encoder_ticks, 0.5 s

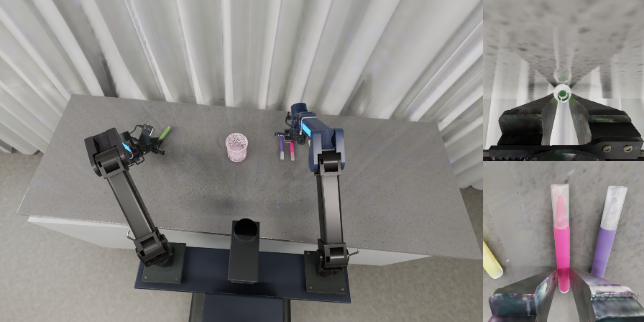R joints 6 154 114 -35 -1 6, 537 -194 13, 24 2 -97, 0 100 2, 14. L joints 30 151 81 19 42 39, 507 405 11, 75 -35 -56, 42 91 -1, 14. Camera -88 9 1015, 45 2 -89, 5 -100 1
2121,3802,3342,1649,2038,2112,14,2389,3771,2971,2269,2522,2495,14

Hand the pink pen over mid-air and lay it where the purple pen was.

2121,3772,3334,1629,2045,2110,0,2366,3681,2916,2216,2471,2476,0
